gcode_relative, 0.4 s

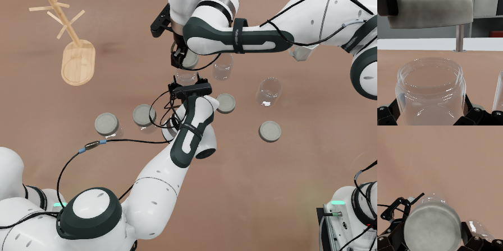R 487 34 185, 2 2 -100, 87 -49 1, 83. L 486 37 73, 96 17 -24, 17 -99 -3, 85. Camera -91 17 1042, 36 1 -93, -1 -100 -1

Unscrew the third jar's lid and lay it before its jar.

T1 G91 G1 X0.2 Y0.1 Z5.7 A-0.2 B0.2 C-2.9 S42.8
T2 G91 G1 X-0.2 Y-0.1 Z-9.4 A-0.1 B0.1 C-0.1 S44.3
